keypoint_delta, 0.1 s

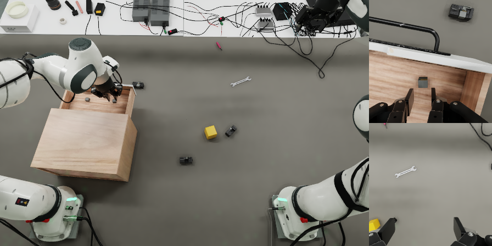R 491 645 665, -3 100 -3, 100 3 4, 89. L -330 904 507, 0 100 -1, 99 0 11, 30. Camera 1074, 1 92 39, 100 -1 0

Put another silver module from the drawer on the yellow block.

L499517500504500503495500503
